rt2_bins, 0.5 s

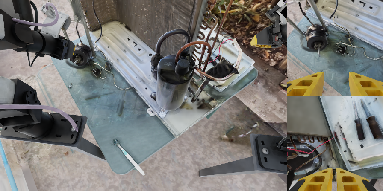R 410 -306 221, 16 68 -71, 32 -72 -62, 3. L 281 353 292, 61 -2 -79, -22 -96 -14, 28. Camera -89 7 722, 44 12 -89, 13 -99 -7

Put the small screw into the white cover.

0 139 117 89 102 117 152 253 129 148 97 115 157 164 178
